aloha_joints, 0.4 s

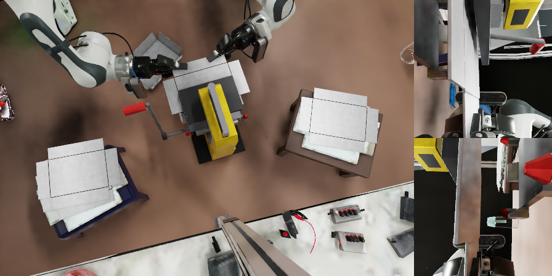R joints 15 21 19 -134 133 112 -80, 433 -22 219, 22 98 2, 3 1 -100, 3. L joints -17 14 -17 -146 -145 108 85, 425 75 219, 40 -92 2, -5 0 100, 3. Camera 872 -43 1078, -20 5 -98, 23 97 0
[-0.297, 0.240, -0.303, -2.554, -2.534, 1.894, 1.478, 0.04, 0.268, 0.372, 0.334, -2.344, 2.316, 1.955, -1.396, 0.04]

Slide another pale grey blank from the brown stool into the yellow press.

[-0.274, 0.389, -0.252, -2.387, -2.437, 1.916, 1.440, 0.00, 0.261, 0.520, 0.290, -2.156, 2.209, 1.989, -1.323, 0.00]
